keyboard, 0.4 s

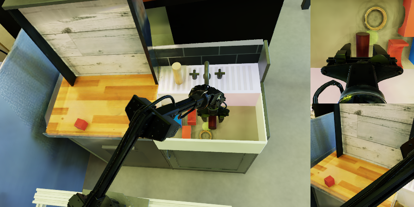R 49 752 332, 1 100 1, -100 1 10, 42. Camera 700, -17 87 47, 98 19 0

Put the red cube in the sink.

> a41 r31 s10 e1
